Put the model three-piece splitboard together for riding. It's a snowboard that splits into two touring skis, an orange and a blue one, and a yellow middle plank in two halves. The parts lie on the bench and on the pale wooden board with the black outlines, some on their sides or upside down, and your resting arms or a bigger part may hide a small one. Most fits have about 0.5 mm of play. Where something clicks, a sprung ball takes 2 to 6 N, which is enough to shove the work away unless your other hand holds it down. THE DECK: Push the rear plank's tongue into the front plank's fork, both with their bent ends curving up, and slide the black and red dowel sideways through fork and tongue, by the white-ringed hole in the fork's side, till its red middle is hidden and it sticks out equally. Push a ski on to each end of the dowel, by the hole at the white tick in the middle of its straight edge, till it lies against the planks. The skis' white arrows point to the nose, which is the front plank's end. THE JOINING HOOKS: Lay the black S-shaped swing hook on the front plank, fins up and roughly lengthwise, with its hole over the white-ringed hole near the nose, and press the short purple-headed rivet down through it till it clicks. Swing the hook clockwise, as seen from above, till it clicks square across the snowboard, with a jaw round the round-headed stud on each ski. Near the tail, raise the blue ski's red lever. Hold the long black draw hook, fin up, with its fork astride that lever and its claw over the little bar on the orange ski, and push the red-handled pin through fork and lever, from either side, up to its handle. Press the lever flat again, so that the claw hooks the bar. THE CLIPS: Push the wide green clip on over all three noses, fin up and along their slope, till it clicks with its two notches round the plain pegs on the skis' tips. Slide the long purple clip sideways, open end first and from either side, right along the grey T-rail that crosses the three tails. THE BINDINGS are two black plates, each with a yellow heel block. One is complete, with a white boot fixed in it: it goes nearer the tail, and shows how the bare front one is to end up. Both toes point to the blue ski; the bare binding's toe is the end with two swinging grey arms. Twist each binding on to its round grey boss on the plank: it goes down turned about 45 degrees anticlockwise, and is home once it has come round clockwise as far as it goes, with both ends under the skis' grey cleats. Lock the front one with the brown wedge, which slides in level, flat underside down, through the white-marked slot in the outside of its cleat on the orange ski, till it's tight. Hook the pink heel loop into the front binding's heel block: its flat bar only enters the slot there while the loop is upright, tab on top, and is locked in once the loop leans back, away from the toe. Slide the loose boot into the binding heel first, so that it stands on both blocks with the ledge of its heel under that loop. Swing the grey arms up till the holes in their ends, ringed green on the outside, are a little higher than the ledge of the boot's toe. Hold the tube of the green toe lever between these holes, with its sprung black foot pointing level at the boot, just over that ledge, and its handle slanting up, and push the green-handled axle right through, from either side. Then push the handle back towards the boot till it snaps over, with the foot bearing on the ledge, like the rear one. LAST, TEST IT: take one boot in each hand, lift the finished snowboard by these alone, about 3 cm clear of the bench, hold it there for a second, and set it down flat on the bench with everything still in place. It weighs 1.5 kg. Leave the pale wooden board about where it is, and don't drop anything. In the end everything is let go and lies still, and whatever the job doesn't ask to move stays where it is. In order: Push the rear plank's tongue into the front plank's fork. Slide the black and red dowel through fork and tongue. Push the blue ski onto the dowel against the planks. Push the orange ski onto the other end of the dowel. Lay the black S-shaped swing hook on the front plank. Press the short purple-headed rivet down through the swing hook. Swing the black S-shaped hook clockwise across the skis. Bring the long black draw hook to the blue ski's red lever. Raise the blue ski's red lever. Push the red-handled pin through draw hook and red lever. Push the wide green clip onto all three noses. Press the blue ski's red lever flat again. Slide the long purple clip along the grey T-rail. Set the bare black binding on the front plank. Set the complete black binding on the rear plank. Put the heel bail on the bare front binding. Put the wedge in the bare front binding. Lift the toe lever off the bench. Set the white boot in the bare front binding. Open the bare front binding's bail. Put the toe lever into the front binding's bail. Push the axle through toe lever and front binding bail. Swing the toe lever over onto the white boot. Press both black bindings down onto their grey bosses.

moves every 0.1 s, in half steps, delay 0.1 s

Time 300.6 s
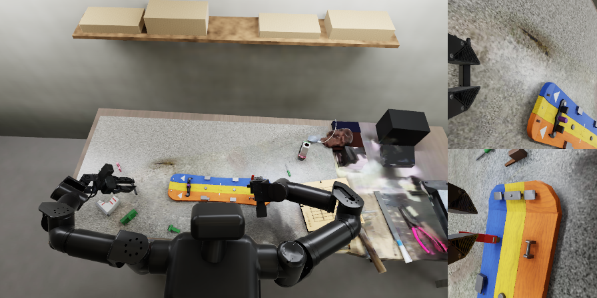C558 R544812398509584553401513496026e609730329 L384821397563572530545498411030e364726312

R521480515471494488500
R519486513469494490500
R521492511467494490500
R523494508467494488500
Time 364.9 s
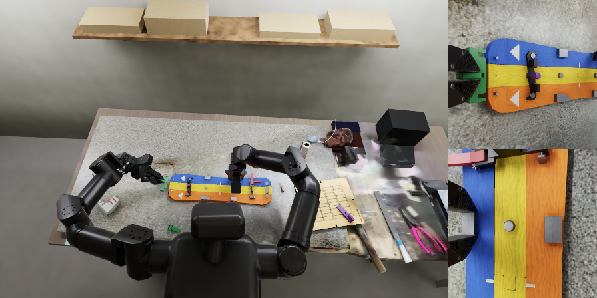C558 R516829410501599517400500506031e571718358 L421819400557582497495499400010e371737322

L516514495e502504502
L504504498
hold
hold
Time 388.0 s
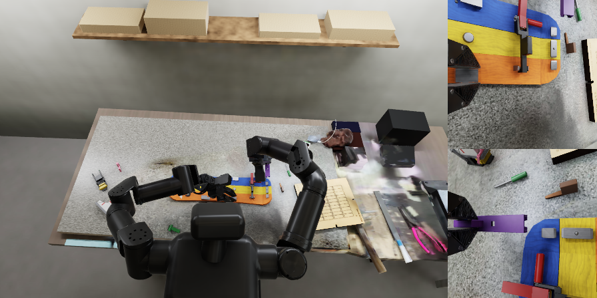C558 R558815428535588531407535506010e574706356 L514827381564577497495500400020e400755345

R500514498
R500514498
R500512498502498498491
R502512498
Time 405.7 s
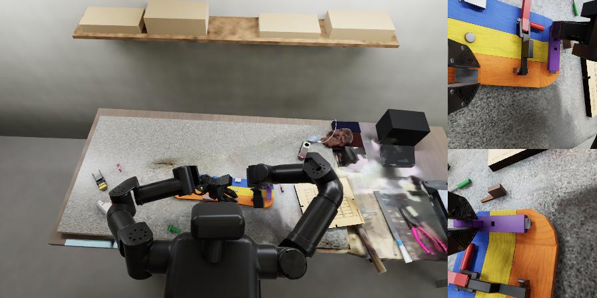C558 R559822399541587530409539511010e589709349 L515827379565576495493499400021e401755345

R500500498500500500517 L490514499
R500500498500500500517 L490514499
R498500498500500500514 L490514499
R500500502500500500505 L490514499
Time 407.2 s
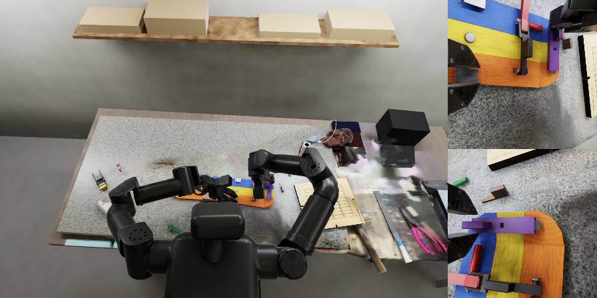C558 R560821402538591514408537510025e584709352 L515827379566575495493499400021e401755345

R503500518490506503500 L490514499
R501502516490504503500 L490514499
R503502514492504503500 L490514499
R501504510494504502500 L490514499
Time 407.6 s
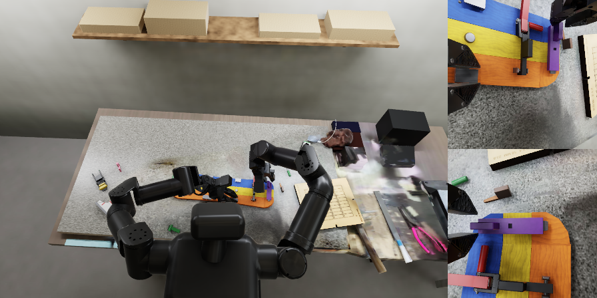C558 R560821405537593506407536511025e580710354 L515827379566575495493499400021e401755345

R502508506494502502500 L490514499
R500508506494502502500 L490514499
R500508506 L490514499
R500508506496502500500 L490514499
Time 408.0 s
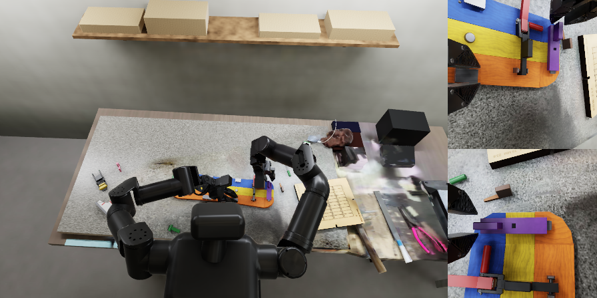C558 R561822406536593502407535511025e577712356 L515827379566575495493499400021e401755345

R500508502 L490514499
R500506504 L490514499
R500506502498500502500 L490514499
R500506502 L490514499
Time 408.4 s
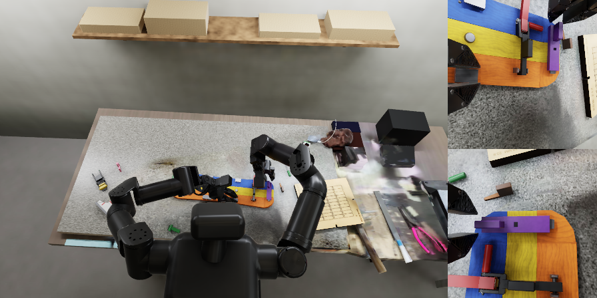C558 R561823407536593501407535511025e576713356 L515827379566575495493499400021e401755345

R502506502498502500500 L490514499
R500506500 L490514499
R500506502496502500500 L490514499
R502506502 L490514499
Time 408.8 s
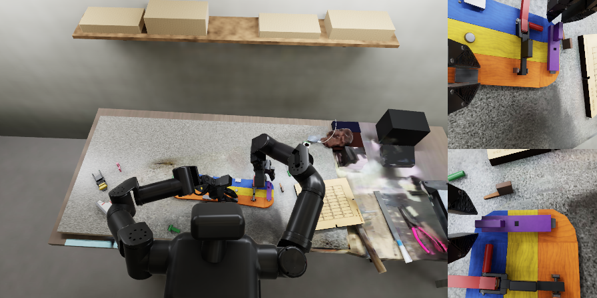C558 R561824407535594499407535511025e574715357 L515827379566575495493499400021e401755345

R502506504 L490514499
R502506502498500500500 L490514499
R500506502 L490514499
R500506502498502502500 L490514499
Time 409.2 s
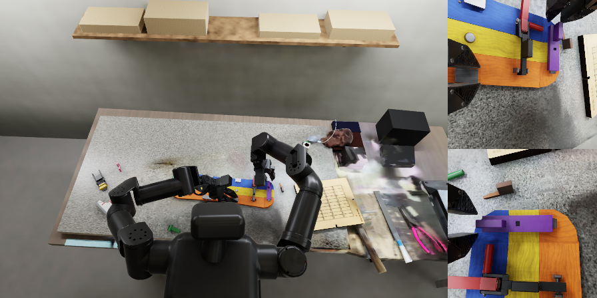C558 R561825408535594497407535511025e573716357 L515827379566575495493499400021e401755345

R500506500 L490514499
R502502500498502500481 L490514499
R500502500498500500481 L490514499
R500502500500500498486 L490514499
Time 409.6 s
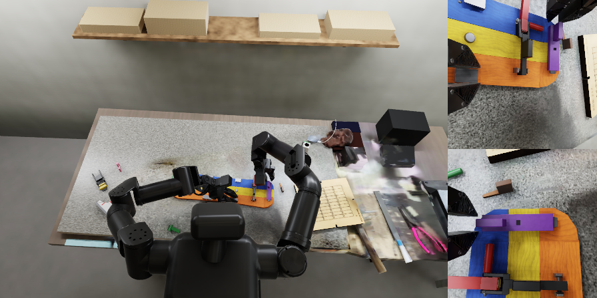C558 R561825408534594495407534511014e572717358 L515827379566575495493499400021e401755345

L490514499
L490514499
L490514499
L490514499
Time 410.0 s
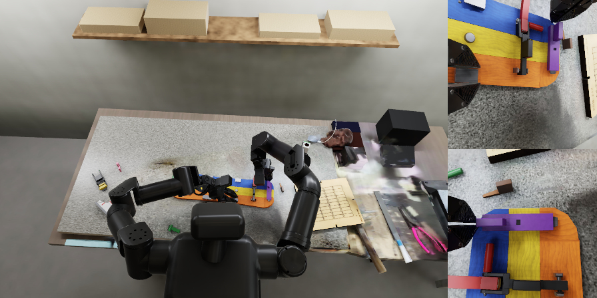C558 R561826408534594495407535511002e572717358 L515827379566575495493499400021e401755345

L490514499
L490514499
L490514499
L490514499
L490514499
L490514499
L490514499
L490514499
L490514499
L490514499
L490514499
L490514499
L490514499
L490514499
R502500496 L490514499
R501500492 L490514499
R503500492 L490514499
R504498494500498502500 L490514499
R504498496 L490514499
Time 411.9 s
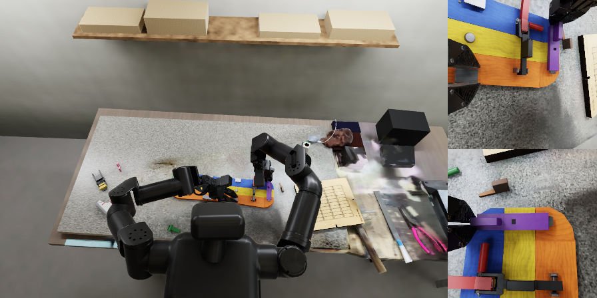C558 R561826406534594495407535511002e573717357 L515827379566575495493499400021e401755345

R502498496 L490514501
R500500496 L490514501
R500500496 L488514503
R500500496 L488514505
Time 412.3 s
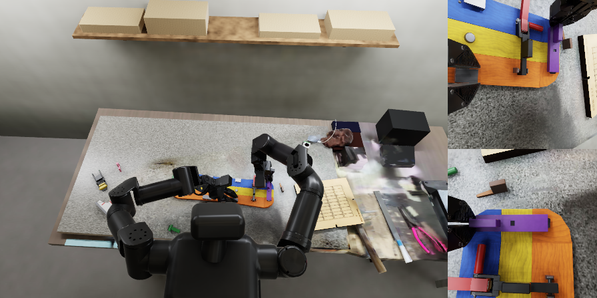C558 R561826405534594496407534510002e574716357 L515827379566575495493499400021e401755345

R500502494 L488514505
R502500494498500500500 L488514505
R502500498 L488514505
R502500496 L488514505
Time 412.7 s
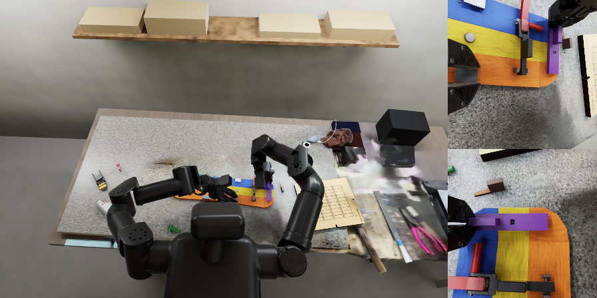C558 R561827404534594495406534510002e574716357 L515827379566575495493499400021e401755345

R500500494 L488514505
R500500494 L488514505
R499500492 L488514505
R499500490 L488514505
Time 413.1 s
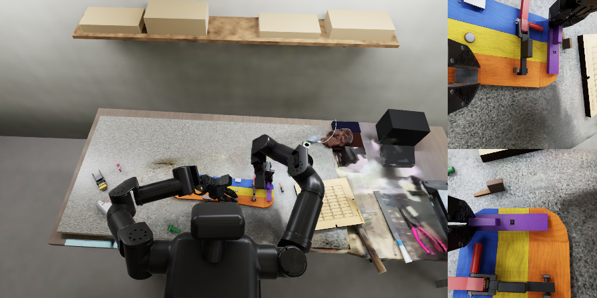C558 R561827404534594496407534510002e575716357 L515827379566575495493499400021e401755345

R499500490 L488514505
R499502488 L488514505
R499502488 L488514505
R497502486 L488514505
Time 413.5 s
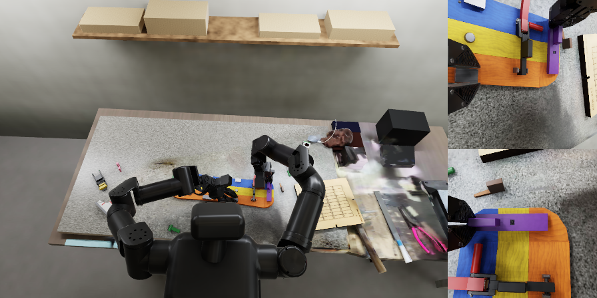C558 R561826404534594496407534511002e575716357 L516827379566575495493499400021e401755345

R497502486 L488514505
R497504484 L488514505
R497504484 L488512505
R497504484 L488514505
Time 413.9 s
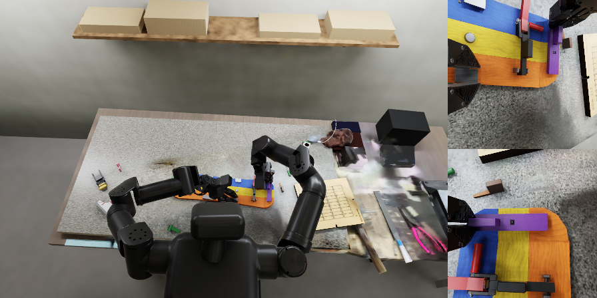C558 R561826404534594497407534511002e576715356 L516827379566575494493499400021e401755345

R497504486494498502500 L488514505
R495504486494498502500 L486512505
R495504486 L486512507
R495504486 L486514507
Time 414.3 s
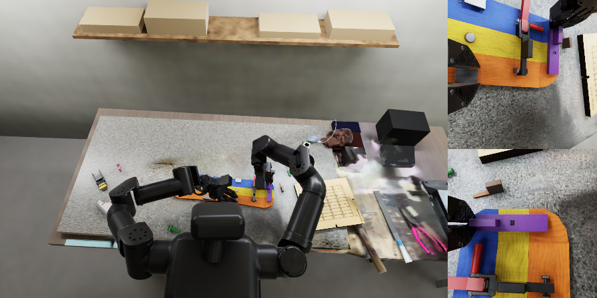C558 R561826403534594496407534510002e576715356 L516827379566575494493499400021e401755345

R495504486 L486514505
R495504486 L486512505
R495504486 L486512507
R495504486 L486514507
R495504486 L486514507
R495504486 L486512505
R495504486 L486512505
R495504486 L486514507
R498502494 L494508502500498502490
R500500502498500500500 L500500500500500500490
R500494504500500500508 L498502500500500500514
R500486506502500500508 L498502500500500500514
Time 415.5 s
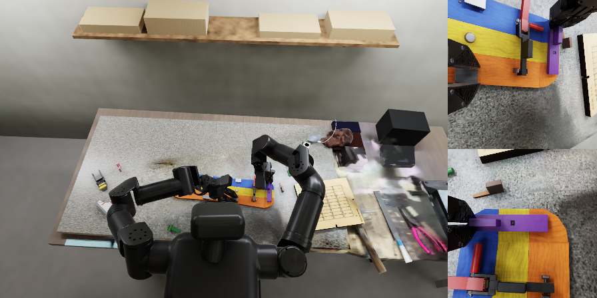C558 R561826404534594495407534510003e575715357 L516827379566575494493499400021e401756345

R502484506502500500506 L498502500500500500512
R502478506500502502512 L500490502500500500505
R500474504500502502511 L500482502
R500468506500500500518 L500474502
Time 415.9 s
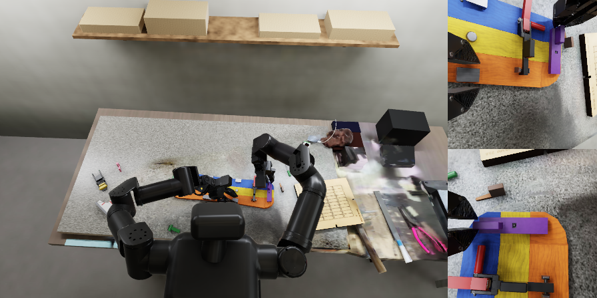C558 R562823404534594496407534510016e576714356 L515827378565576494493498400032e401755345

R498468504500500500513 L500470506
R498468504502500502519 L499472508
R498470502502500502513 L498472506
R500480502500500500509 L500480506
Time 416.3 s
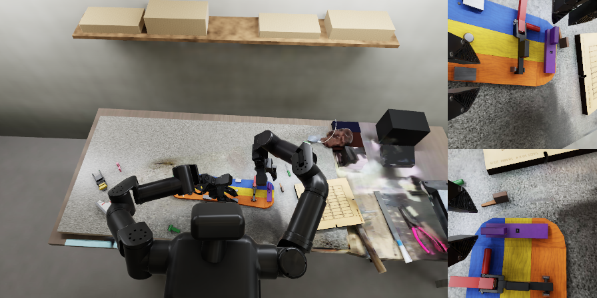C558 R562817404534594496407534510036e577711356 L515823378565575494493498400032e400754346

R498490504 L500486506
R498496502 L498492504
L500492504
L498492504
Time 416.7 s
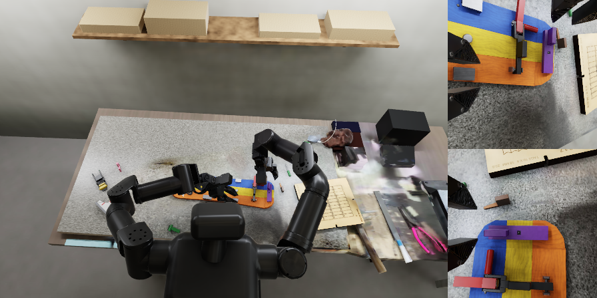C558 R562816405534594496407535510039e577710356 L515823378565575494493498400032e400754346

L500492504
L500492504
L500492504
L500492504
L500492504
L498494504
L498498502
hold
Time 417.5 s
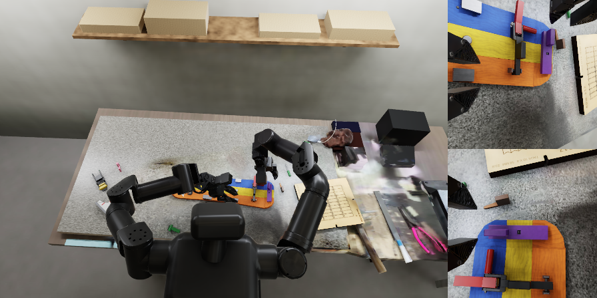C558 R561816405534594496407534510039e577710356 L515822378566575494493499400032e399753346

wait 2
L491496509502500500500e494496498
L462488529508504499500e473486492
L419478552514508503500e449470482
L375472569521512509500e428456469
L339466570527518514500e417444456
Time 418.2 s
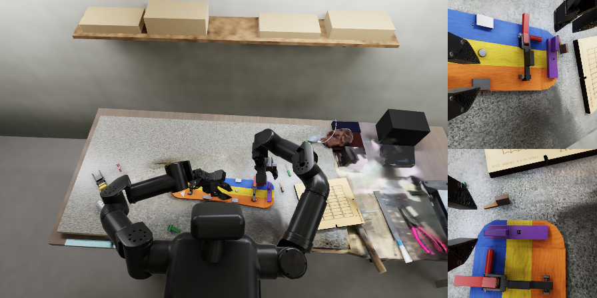C558 R561816405534594496407534510039e577710356 L505819385565576496487506401032e393749343

L303466556528520522500e410436442
L278468538524522532500e413432430
L267470519519524541500e422434425
L271470500515522543500e436438424
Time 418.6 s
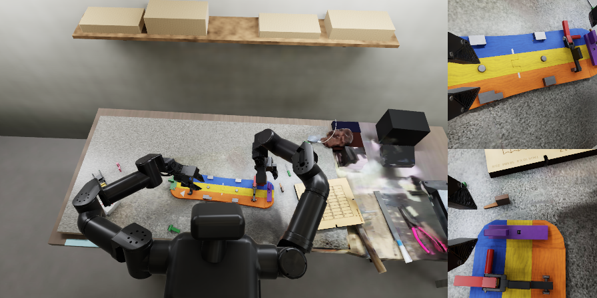C558 R561816405534594496407534510039e577710356 L466813393549587500467519408032e377738332

L293474489509516543500e449446429
L332478484505510536500e464460442
L399482487504506522500e479476463
L458492495501502510500e491490485
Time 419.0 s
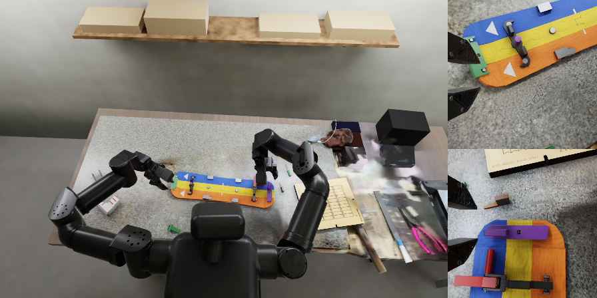C558 R561816405534594496407534510039e577710356 L426808391523597501451512413032e367728320

L492498499
hold
hold
hold
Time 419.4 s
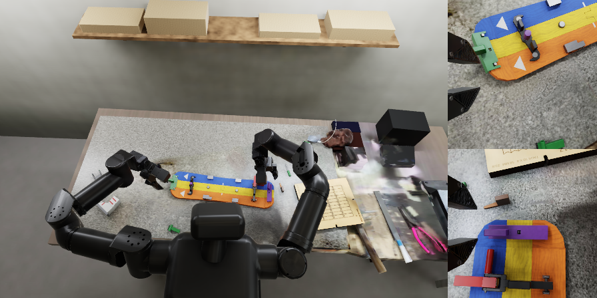C558 R561816405534594496407534510039e577710356 L425807391522598501451511414032e367727318

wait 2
L493502509504500502500e500500498
L470504536512502505500e500498498
L439506569525504508500e498496498
L404506591533506516500e498494496
L375506597536508522500e498492496
